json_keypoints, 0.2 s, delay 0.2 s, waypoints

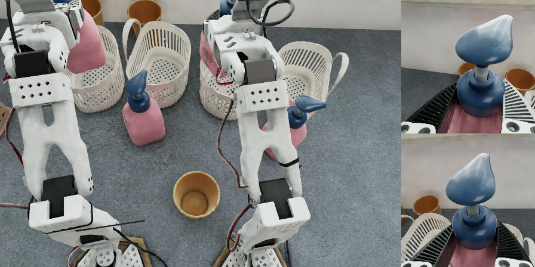R 327 -50 248, 92 17 -35, 18 -98 0, 35. L 321 190 249, 92 22 -33, 23 -97 -1, 34. Camera -13 4 553, 43 -5 -90, 2 -100 6
{"right": {"points": [216.9, -70.6, 289.8, 322.5, -23.5, 247.6, 332.3, -77.3, 247.5]}, "left": {"points": [210.3, 163.8, 288.7, 326.7, 163.8, 248.9, 314.3, 216.5, 249.4]}}

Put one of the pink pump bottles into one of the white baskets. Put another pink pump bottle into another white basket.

{"right": {"points": [225.5, -79.0, 287.7, 332.1, -37.5, 245.5, 339.8, -80.1, 245.4]}, "left": {"points": [223.1, 162.9, 287.4, 337.6, 169.1, 246.0, 327.3, 211.2, 246.4]}}
